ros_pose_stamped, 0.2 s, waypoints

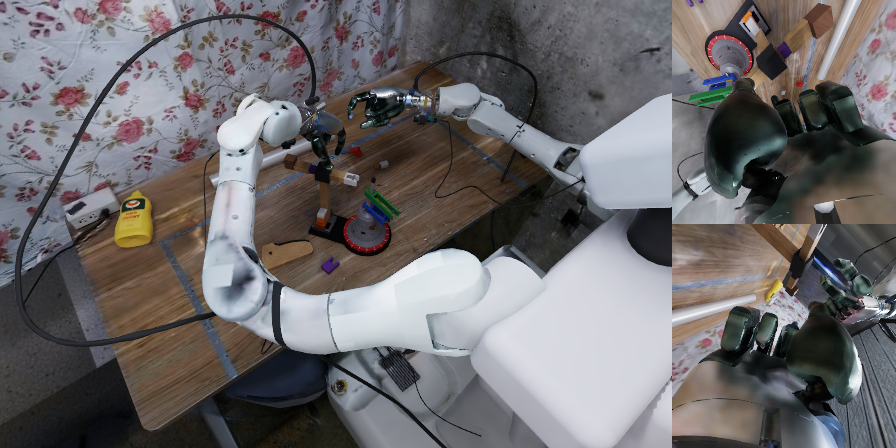R 586 -59 302, -10 100 -1, -99 -10 3, 34, tips 41 -134 244, 42 -179 244, 37 -138 147, 59 -137 142, 72 -143 123. L 526 64 286, -5 -3 -100, 59 -81 0, 39, tips -35 147 232, -33 197 230, -9 153 138, 12 156 132, 27 165 118. Camera -57 482 1002, 47 -35 -81, -59 -80 0
right_pose: {position: {x: 0.5856, y: -0.0594, z: 0.3023}, orientation: {x: -0.519, y: 0.486, z: 0.529, w: 0.463}}
right_gripper: {position: 0.0343}
right_thumb: {thumb_x: 0.0409, thumb_y: -0.1344, thumb_z: 0.2439}
right_index: {index_x: 0.0419, index_y: -0.1794, index_z: 0.2442}
right_middle: {middle_x: 0.0368, middle_y: -0.1376, middle_z: 0.1465}
right_ring: {ring_x: 0.0591, ring_y: -0.1370, ring_z: 0.1419}
right_little: {little_x: 0.0725, little_y: -0.1431, little_z: 0.1230}
left_pose: {position: {x: 0.5255, y: 0.0637, z: 0.2856}, orientation: {x: 0.950, y: 0.310, z: -0.027, w: 0.008}}
left_gripper: {position: 0.0392}
left_thumb: {thumb_x: -0.0352, thumb_y: 0.1467, thumb_z: 0.2320}
left_index: {index_x: -0.0329, index_y: 0.1967, index_z: 0.2303}
left_middle: {middle_x: -0.0092, middle_y: 0.1530, middle_z: 0.1375}
left_ring: {ring_x: 0.0123, ring_y: 0.1556, ring_z: 0.1317}
left_little: {little_x: 0.0266, little_y: 0.1652, little_z: 0.1183}

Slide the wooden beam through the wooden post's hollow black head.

right_pose: {position: {x: 0.5856, y: -0.0593, z: 0.3023}, orientation: {x: -0.519, y: 0.486, z: 0.529, w: 0.463}}
right_gripper: {position: 0.0362}
right_thumb: {thumb_x: 0.0409, thumb_y: -0.1346, thumb_z: 0.2439}
right_index: {index_x: 0.0420, index_y: -0.1789, index_z: 0.2440}
left_pose: {position: {x: 0.5257, y: 0.0588, z: 0.2789}, orientation: {x: 0.961, y: 0.277, z: 0.008, w: 0.004}}
left_gripper: {position: 0.0417}
left_thumb: {thumb_x: -0.0350, thumb_y: 0.1472, thumb_z: 0.2319}
left_index: {index_x: -0.0327, index_y: 0.1961, index_z: 0.2302}
left_ring: {ring_x: 0.0123, ring_y: 0.1557, ring_z: 0.1315}
